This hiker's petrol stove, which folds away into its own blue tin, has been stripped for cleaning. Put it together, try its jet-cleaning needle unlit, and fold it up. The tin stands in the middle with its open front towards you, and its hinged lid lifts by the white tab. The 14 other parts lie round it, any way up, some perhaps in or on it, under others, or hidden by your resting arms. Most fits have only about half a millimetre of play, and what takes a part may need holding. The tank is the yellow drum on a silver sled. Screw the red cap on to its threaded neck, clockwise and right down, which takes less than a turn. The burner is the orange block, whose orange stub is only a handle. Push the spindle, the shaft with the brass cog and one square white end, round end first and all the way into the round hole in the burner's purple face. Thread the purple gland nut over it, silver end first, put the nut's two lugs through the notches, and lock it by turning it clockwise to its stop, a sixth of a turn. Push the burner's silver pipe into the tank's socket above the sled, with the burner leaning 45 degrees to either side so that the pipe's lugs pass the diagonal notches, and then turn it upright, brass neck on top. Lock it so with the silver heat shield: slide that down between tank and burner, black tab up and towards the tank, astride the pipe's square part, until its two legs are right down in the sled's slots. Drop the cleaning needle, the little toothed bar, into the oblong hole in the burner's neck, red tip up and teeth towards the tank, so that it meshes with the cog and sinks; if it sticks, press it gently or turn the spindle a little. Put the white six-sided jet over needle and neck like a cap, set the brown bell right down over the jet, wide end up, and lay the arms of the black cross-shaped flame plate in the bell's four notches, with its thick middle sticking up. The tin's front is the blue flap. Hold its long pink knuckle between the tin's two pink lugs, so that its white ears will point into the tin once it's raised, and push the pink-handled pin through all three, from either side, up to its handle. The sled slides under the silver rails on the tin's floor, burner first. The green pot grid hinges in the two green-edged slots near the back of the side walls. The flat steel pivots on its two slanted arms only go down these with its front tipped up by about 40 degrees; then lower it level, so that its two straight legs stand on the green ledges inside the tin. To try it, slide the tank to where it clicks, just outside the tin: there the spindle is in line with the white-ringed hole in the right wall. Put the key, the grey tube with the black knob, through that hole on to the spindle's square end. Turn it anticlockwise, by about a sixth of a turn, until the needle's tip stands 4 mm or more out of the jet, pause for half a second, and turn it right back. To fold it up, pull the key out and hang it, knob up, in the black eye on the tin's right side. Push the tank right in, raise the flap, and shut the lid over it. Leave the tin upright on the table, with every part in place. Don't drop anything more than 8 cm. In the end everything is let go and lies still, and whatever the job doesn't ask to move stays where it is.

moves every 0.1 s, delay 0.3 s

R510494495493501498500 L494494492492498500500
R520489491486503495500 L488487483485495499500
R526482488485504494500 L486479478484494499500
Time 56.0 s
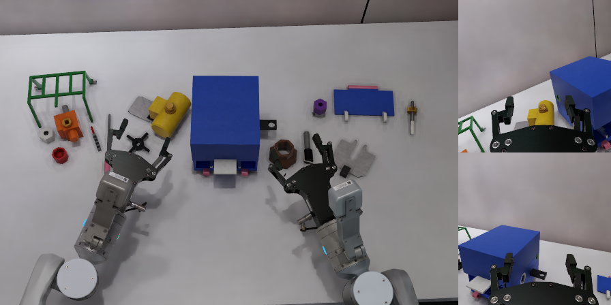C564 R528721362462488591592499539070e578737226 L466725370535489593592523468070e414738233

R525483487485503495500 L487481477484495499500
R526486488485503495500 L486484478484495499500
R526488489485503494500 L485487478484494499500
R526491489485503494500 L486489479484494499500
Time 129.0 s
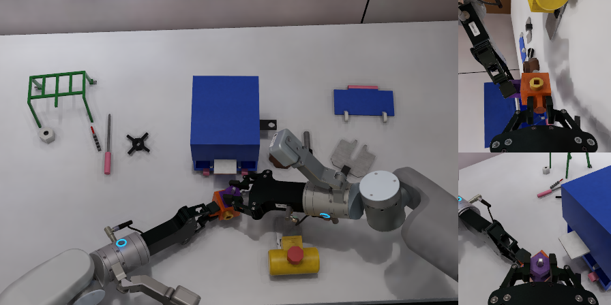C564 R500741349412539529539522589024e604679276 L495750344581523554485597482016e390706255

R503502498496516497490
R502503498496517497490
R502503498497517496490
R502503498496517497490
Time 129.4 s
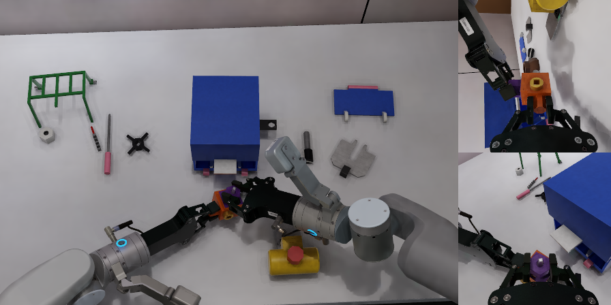C564 R501741349424544547561523576024e607678273 L495750344581523554485597482016e390706255

R501503498496517497490
R501503498497516497490
R501503498497516497490
R501504499496517497490
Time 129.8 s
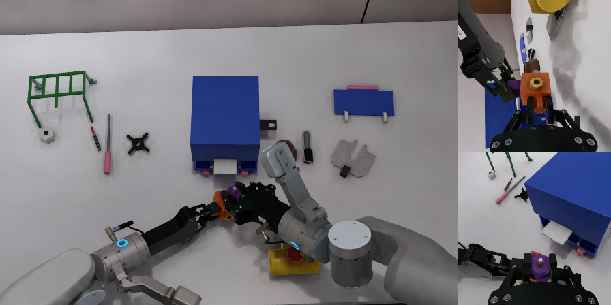C564 R502741349440549563579523557024e607679274 L495750344581523554485597482016e390706255

R500504499496517497490
R500503499496517497490
R501503499496517497490
R500503499498510498490
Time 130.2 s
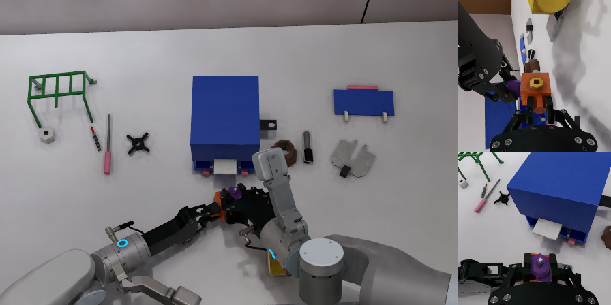C564 R502741349459554573591521536024e602682278 L495750344581523554485597482016e390706255

R499502499
R500502500
R500502500
R500502500
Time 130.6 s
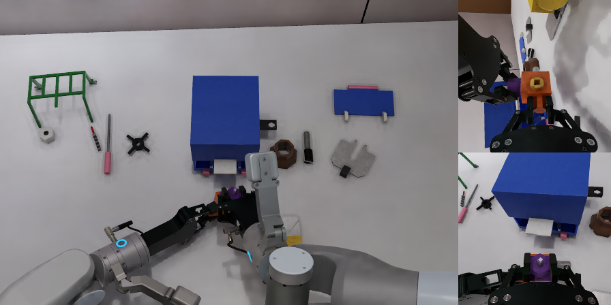C564 R502741349471557577596519521024e596684281 L495750344581523554485597482016e390706255

R500502500
R500502500
R500502500
R501502500499500500514
R501502499499500500512
R501502499499500500510
R501501500 L497503502
L497503502
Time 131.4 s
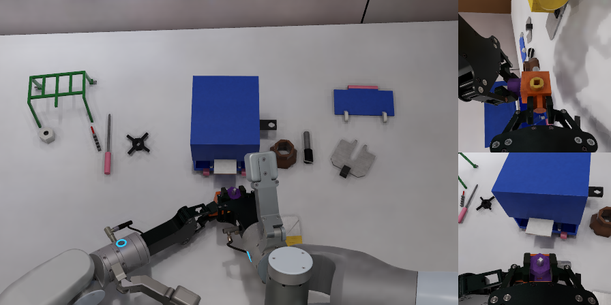C564 R502741349471558577596519521033e596684281 L496750344582522554486597482016e390706255

L497502502
L498501501
R502494496 L499501500
R504488491500499499500
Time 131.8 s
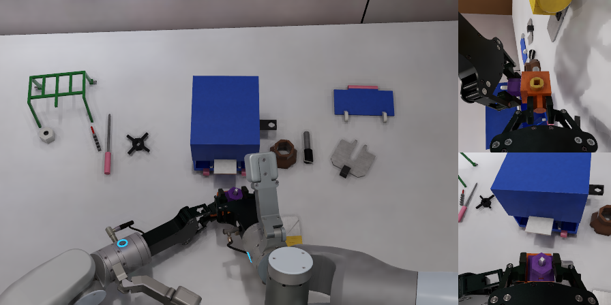C564 R503742349471558576596519521034e596683281 L495750344581522554486597482016e390706255

R505481485501496497500
R507477483501494495500
R507481486500492492500 L496501500
R506486490500491490500 L493500500
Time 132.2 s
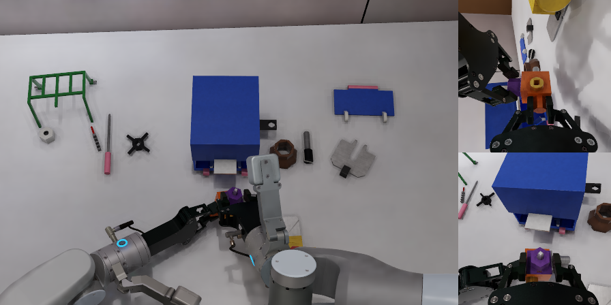C564 R504738344471559575596516524034e599681280 L495750344581522554485597482016e390705255

R505490493500490490500 L480500499
R504493493499490491500 L468499499
R507494493499488488526 L474500500
R507495491499485485526 L488500501
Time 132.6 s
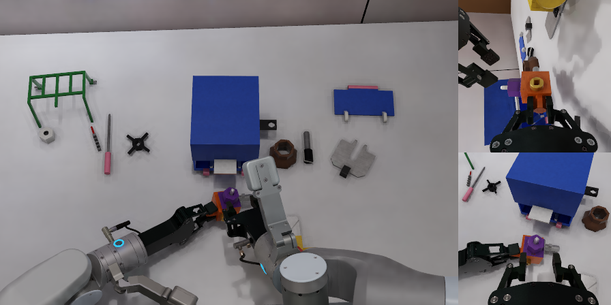C564 R506734340470564571593505535034e602675278 L492750344581522553485597482016e388705254

R510497488499481481518
R511500485498478478500
R512501485498477477500
R512502486498477477500
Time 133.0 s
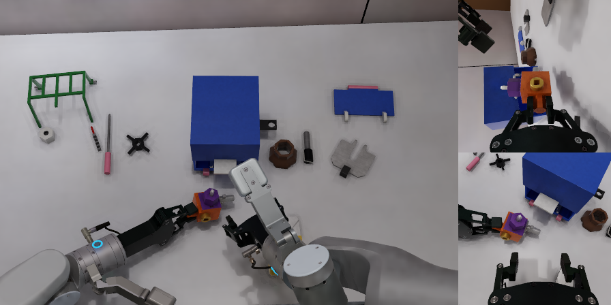C564 R509734335470573561582488555060e604669277 L485750344581523554485597481016e386703251

R512504487499476476500
R511506486499476476500
R511510485498477476500e479466510
R511514485498477476500e472460512
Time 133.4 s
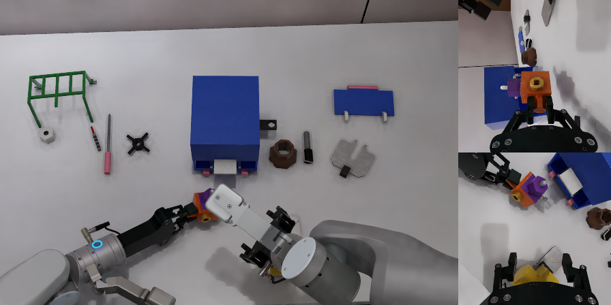C564 R514737328478584549551467580060e602660278 L485750344581523554485597482016e386703251

R511513490499479479500
R508513492499482482500
R506510494500488488500e473473506
R503506496500492493500e476474503
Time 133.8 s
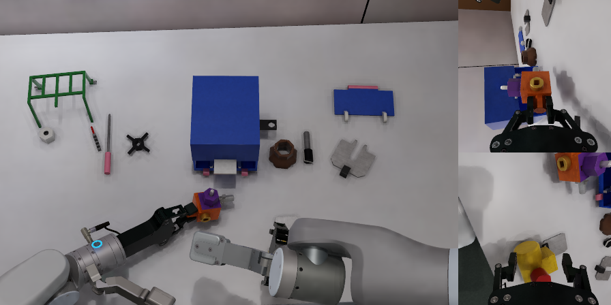C564 R519744321492591540511461591060e594650281 L485750344581523554485597482016e386703251

R502500501501496496500
R500498502
R499499502
hold
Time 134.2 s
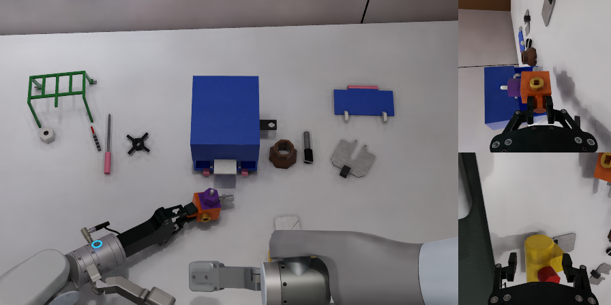C564 R521747318498592538495462592060e587642283 L485750344581522554485597482016e386703251

hold
R499506503
R499511504
R499513503501499499500
R498510502e490499504
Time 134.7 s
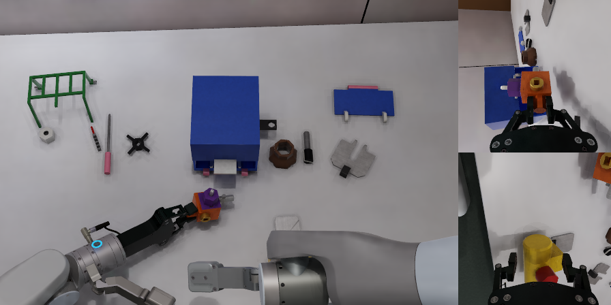C564 R520747319498592539495461592060e585642284 L485750344581522554485597482016e386703251

R498508502e491497503
R500506504
R500506504
R499508502
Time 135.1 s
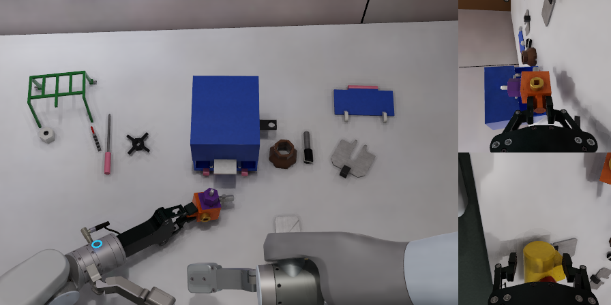C564 R520752320499592539494461592060e583643286 L485750344581522554485597482016e386703251

R499508502
R499505502
R500502501500500500460
R499501500500499500460
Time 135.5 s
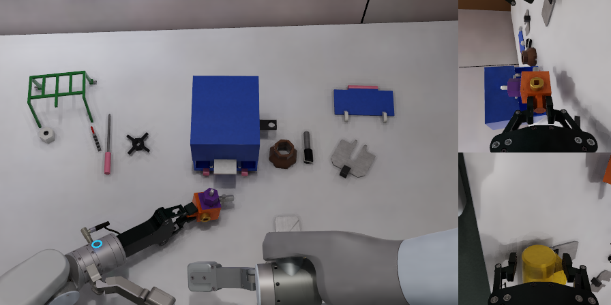C564 R520754321499592540494460592060e582644286 L485750344581522554485597482016e386703251

R499500500500499500460
R499500500500500500460
R500500500500500500460
R500500500500500500460
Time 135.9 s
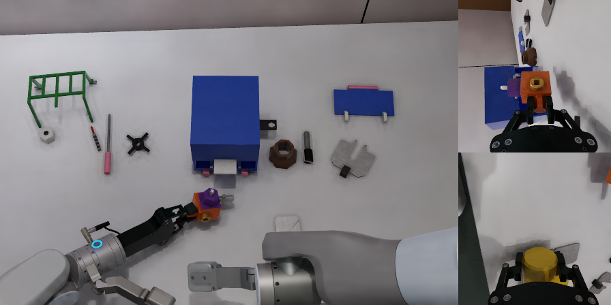C564 R520755322499592540494460592044e581644287 L485750344581522554485597482016e386703251

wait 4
R500493500500499500490
R500486500500498500490
R502482502501493501490
R504483504501489501490
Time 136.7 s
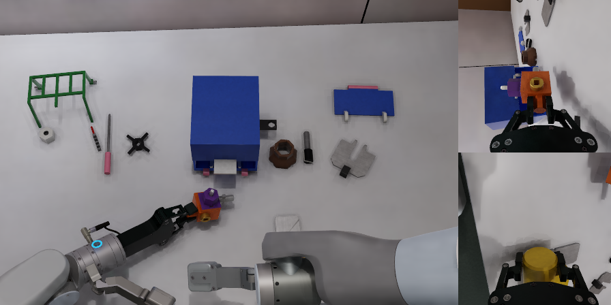C564 R520755321499592539493461592044e582643286 L485750344581522554485597482016e386703251

R509490504501483500490
R510495505502477500490e519490485
R514498503501473499490e525495483
R515499502500471500490
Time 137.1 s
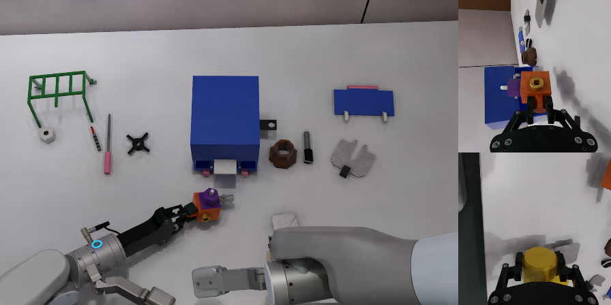C564 R521750321491592538478461590044e585638282 L485750344581522554485597482016e386703251

R516499504501469500490
R517499507501469500490e533513483
R514499506500474500490
R512500505500478501490
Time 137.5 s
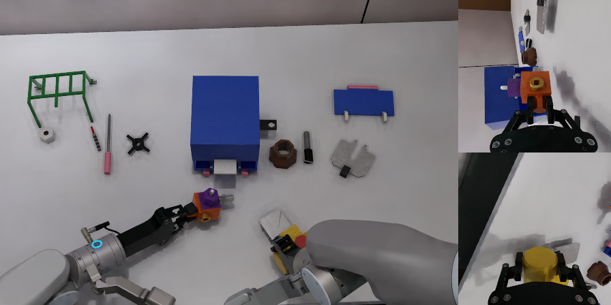C564 R525750320476592530441461570044e593636276 L485750344581522554485597482016e386703251

R510500504501480500490e517514492 L507491494494501498490
R509500504501483500490e516516494 L515483487487502495490
R507500503500479501490 L525481479481504490490
R510500503500474501490 L530487474476505488490
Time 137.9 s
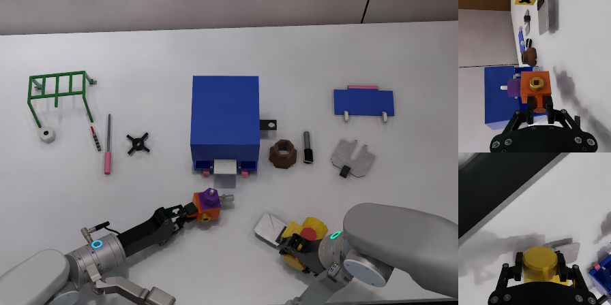C564 R531751321467592519419462544044e601640272 L486750343581524553486596478016e385703251

R512500505501475501490e507515500 L532497473475505489490
R512501504500476500490e508520502 L532502474476505489490
R506504504500483501490 L525511479481504491490
R503506504500490501490 L519518483485503493490
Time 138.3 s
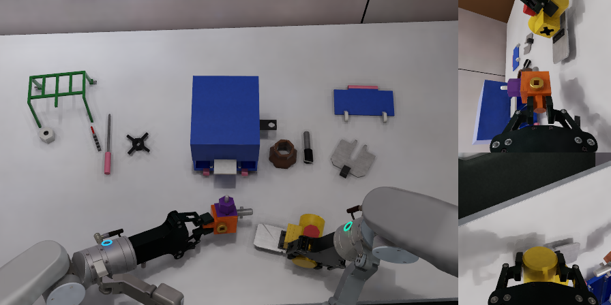C564 R535751321462592507408462513044e604644272 L496745334588526541498586449016e386703252

R501505501500495501490 L512517488489502496490
R499502502500497501490e508518498 L509513490493502498490
R498500501e508516497 L505506495496501499490
R498500501 L503504496
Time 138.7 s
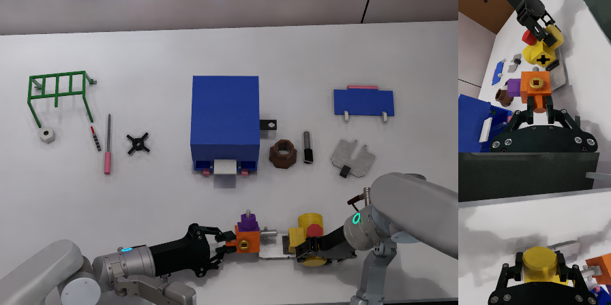C564 R537753322462592499408462496044e606650272 L504749328592525531504572431016e389706254

L502502498
R499498502 L501502498
R499498502 L501502498
R499499501 L501502498
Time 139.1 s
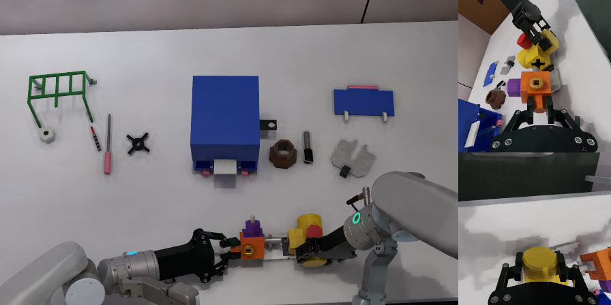C564 R537754322461592498408461495044e607653272 L505750327592525530504570429016e390707255

L501501499
hold
hold
hold
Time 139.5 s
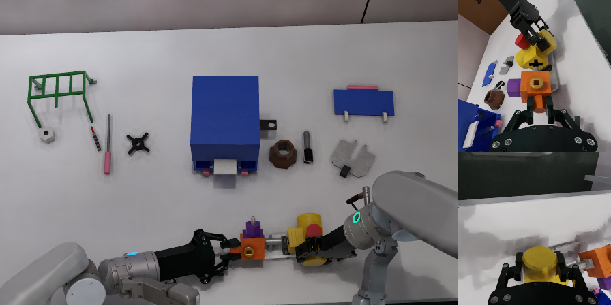C564 R537753322461592499408461495044e607653272 L505751327592525530504570429016e391707255

L503501500
L506501500501499499490
L506501500
L503501499
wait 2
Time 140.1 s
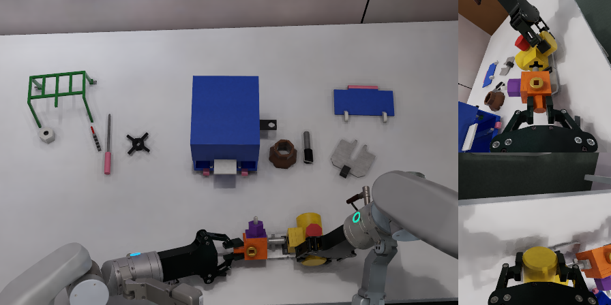C564 R537753322461592499408461495044e607653272 L507751327592524531505570429016e391707255

hold
hold
L500500501
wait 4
L503500500
L506499500
L505500500
L505500501
L507500501
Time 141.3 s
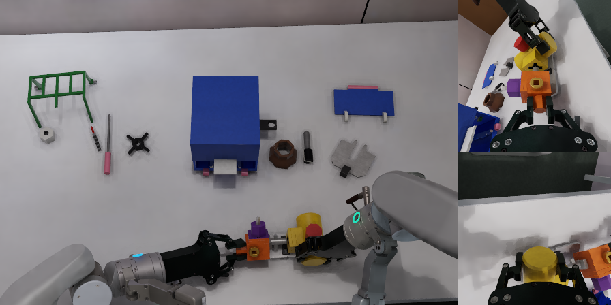C564 R537753322461592499408461495044e607653272 L508751327592524531505570429016e392708256

L506500500
L505500500
L506500501
L506500500
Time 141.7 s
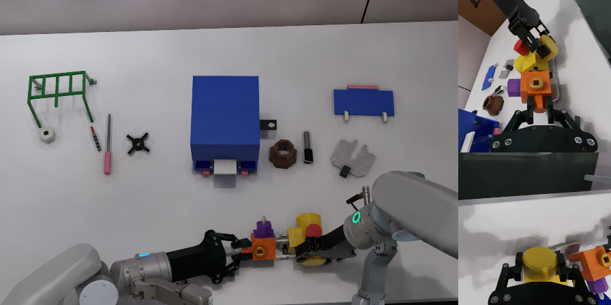C564 R537753322461592499408461495044e607653272 L510751327592524531505570429016e393709257

L506500500
L506500501
L505500500
L505500500
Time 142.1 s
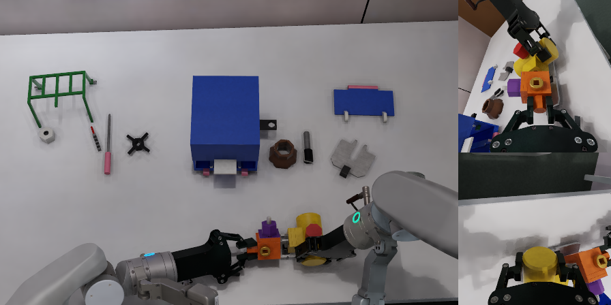C564 R537753322461592499408461495044e607653272 L512751327592524531505570429016e394709257

L507500500
L506500500
L503500500
hold
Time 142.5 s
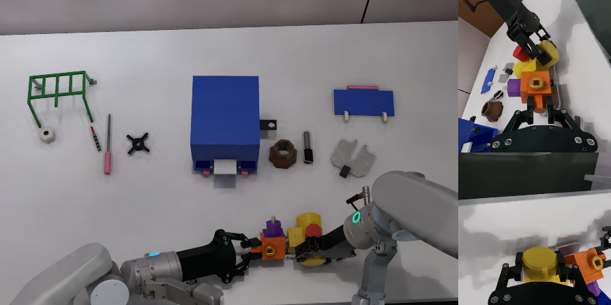C564 R537753322461592499408461495044e607653272 L514751327592524531505570429016e395710258

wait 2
L501500501492500500490
L501499501485500499490
R498500500 L500498502483501499490
R498501500e505511497 L500499503483501499490
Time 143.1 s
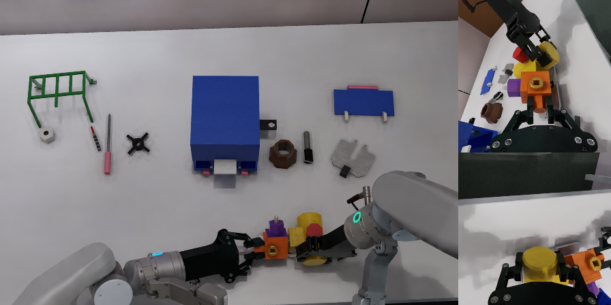C564 R537754322461592499408461495044e607654272 L515751327592525530506567426016e396710259

Re506513497 L500499503483501499490
L501499502483500500490
R499501500 L501499502482500500490
L500499503482501499490
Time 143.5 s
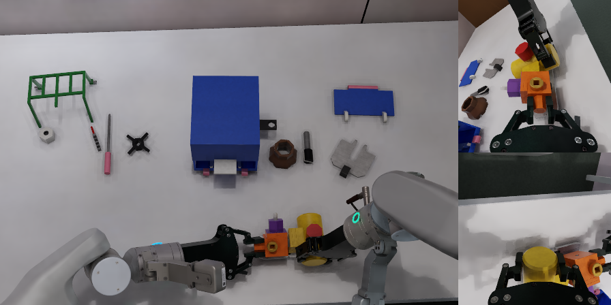C564 R537754322461592499408461495044e608655272 L515751328593530522506546411016e398709261

R499500500 L500499503483501499490
R499501501 L500499503483500499490
L500500503483500499490
L501500503483500499490
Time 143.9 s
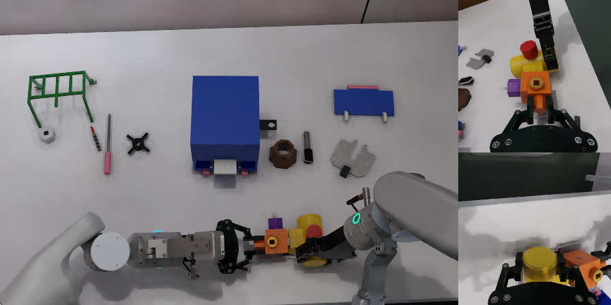C564 R537754322461592499408461495044e609657271 L515751329593533513506521403016e400708264

Re502505499 L501500502490500500490
Re502505499 L501500501497500501490
hold
hold
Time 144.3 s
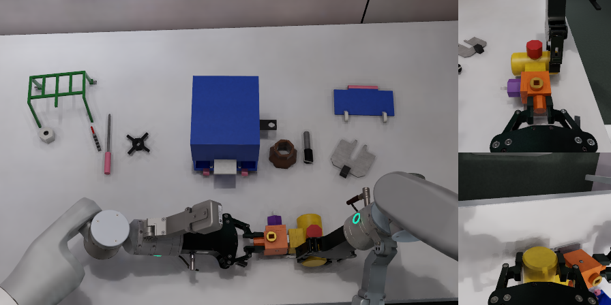C564 R537755322461592499408461495044e609657271 L515751330594534507507501400016e403708266

hold
hold
hold
hold
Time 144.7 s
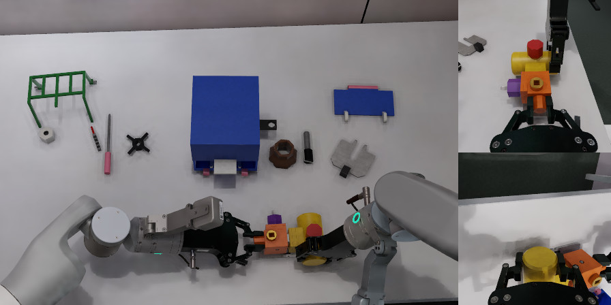C564 R537755322461592499408461495044e609658271 L515751330594535507507500400016e403708266

R499501499500500500514
R499501499500500500512
R499501498500500500511
R502502499
R503502499
R503502499
